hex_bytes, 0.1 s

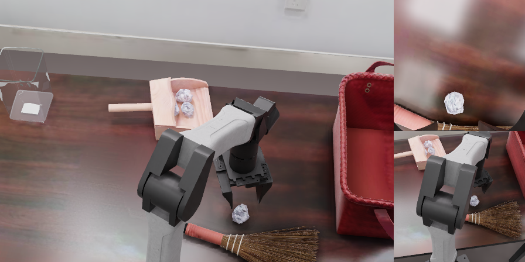R 106 1124 784, 0 100 10, 98 -2 22, 60. Camera 1196, 0 75 66, 100 0 0

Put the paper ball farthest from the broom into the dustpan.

80781187C7FF80A7F7373
